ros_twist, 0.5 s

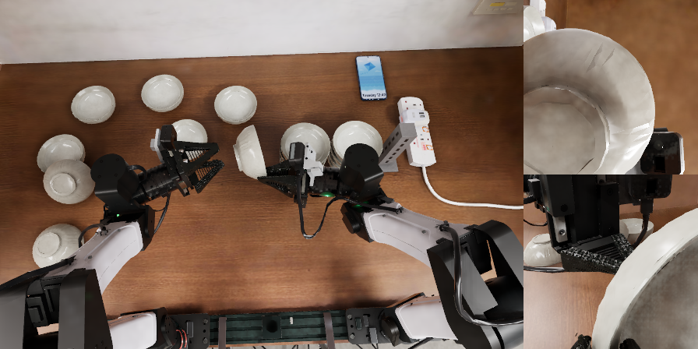R 293 18 194, 17 98 -6, 98 -17 -7, 11. L 326 115 218, 41 -91 -3, 2 -2 100, 76. Camera 66 24 793, 36 0 -93, -4 -100 -1

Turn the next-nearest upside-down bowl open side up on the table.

right_twist: {linear: {x: -0.014, y: 0.040, z: -0.086}, angular: {x: -0.85, y: -0.37, z: -0.09}}
right_gripper: {position: 0.000}
left_twist: {linear: {x: -0.024, y: 0.228, z: -0.043}, angular: {x: 0.55, y: 0.00, z: 0.93}}
left_gripper: {position: 0.076}
